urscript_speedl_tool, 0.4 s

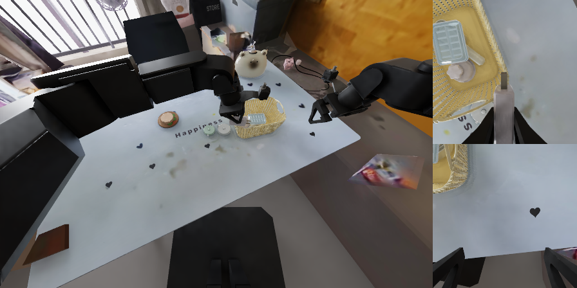R 343 356 300, -5 98 17, 96 0 29, 81. L 67 367 308, 33 94 -5, -14 0 -99, 17. Base. Camera 502, -2 87 50, 100 2 0

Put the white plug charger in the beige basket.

speedl(in_tool([-0.068, 0.053, -0.021, 0.05, -0.03, -0.18]), a=5) # right
rq_move(46) # right
speedl(in_tool([0.113, -0.086, 0.048, 0.05, 0.07, -0.19]), a=5) # left
rq_move(255) # left
set_base([0.000, 0.000, 0.000])
